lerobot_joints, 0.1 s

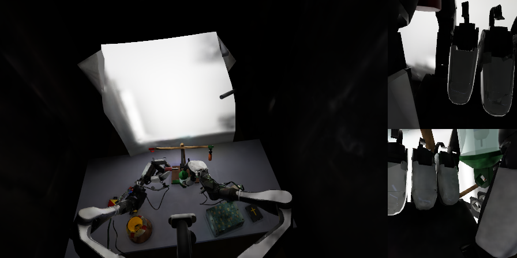R joints -20 -66 50 86 42 -113, 461 -3 164, 5 92 -40, -100 6 0, 45, tips 43 102 67, 45 31 75, 27 72 3, 40 72 -13, 54 69 -27. L joints 49 -71 76 -10 -68 -18, 468 73 252, -7 -86 51, 100 -8 0, 19, tips 30 -85 66, 28 -39 68, 28 -67 7, 43 -64 -4, 59 -60 -15. Camera -71 -33 1175, 65 -4 -76, -9 -100 -3
{"right_j1.pos": -19.9, "right_j2.pos": -66.3, "right_j3.pos": 49.5, "right_j4.pos": 85.9, "right_j5.pos": 41.8, "right_j6.pos": -112.6, "right_grip.pos": 48, "right_thumb_x.pos": 42.8, "right_thumb_y.pos": 101.9, "right_thumb_z.pos": 67.2, "right_index_x.pos": 45.2, "right_index_y.pos": 31.3, "right_index_z.pos": 74.8, "right_middle_x.pos": 27.1, "right_middle_y.pos": 71.9, "right_middle_z.pos": 3.0, "right_ring_x.pos": 40.3, "right_ring_y.pos": 72.1, "right_ring_z.pos": -12.5, "right_little_x.pos": 53.5, "right_little_y.pos": 69.0, "right_little_z.pos": -27.0, "left_j1.pos": 48.6, "left_j2.pos": -70.7, "left_j3.pos": 75.5, "left_j4.pos": -10.2, "left_j5.pos": -67.6, "left_j6.pos": -18.3, "left_grip.pos": 20, "left_thumb_x.pos": 29.5, "left_thumb_y.pos": -85.5, "left_thumb_z.pos": 65.7, "left_index_x.pos": 28.2, "left_index_y.pos": -39.1, "left_index_z.pos": 67.9, "left_middle_x.pos": 27.6, "left_middle_y.pos": -67.2, "left_middle_z.pos": 6.7, "left_ring_x.pos": 42.8, "left_ring_y.pos": -63.9, "left_ring_z.pos": -4.4, "left_little_x.pos": 59.3, "left_little_y.pos": -59.8, "left_little_z.pos": -14.6}

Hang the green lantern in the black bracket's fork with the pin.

{"right_j1.pos": -18.7, "right_j2.pos": -66.1, "right_j3.pos": 49.5, "right_j4.pos": 87.0, "right_j5.pos": 41.3, "right_j6.pos": -114.1, "right_grip.pos": 29, "right_thumb_x.pos": 42.8, "right_thumb_y.pos": 102.0, "right_thumb_z.pos": 67.2, "right_index_x.pos": 45.2, "right_index_y.pos": 31.2, "right_index_z.pos": 74.8, "right_middle_x.pos": 27.1, "right_middle_y.pos": 71.9, "right_middle_z.pos": 3.0, "right_ring_x.pos": 40.3, "right_ring_y.pos": 72.1, "right_ring_z.pos": -12.5, "right_little_x.pos": 53.5, "right_little_y.pos": 69.0, "right_little_z.pos": -27.1, "left_j1.pos": 48.6, "left_j2.pos": -70.7, "left_j3.pos": 75.5, "left_j4.pos": -10.2, "left_j5.pos": -67.6, "left_j6.pos": -18.3, "left_grip.pos": 0, "left_thumb_x.pos": 29.7, "left_thumb_y.pos": -85.7, "left_thumb_z.pos": 65.7, "left_index_x.pos": 28.2, "left_index_y.pos": -38.9, "left_index_z.pos": 68.0, "left_middle_x.pos": 27.6, "left_middle_y.pos": -67.2, "left_middle_z.pos": 6.7, "left_ring_x.pos": 42.8, "left_ring_y.pos": -63.9, "left_ring_z.pos": -4.4, "left_little_x.pos": 59.3, "left_little_y.pos": -59.8, "left_little_z.pos": -14.6}
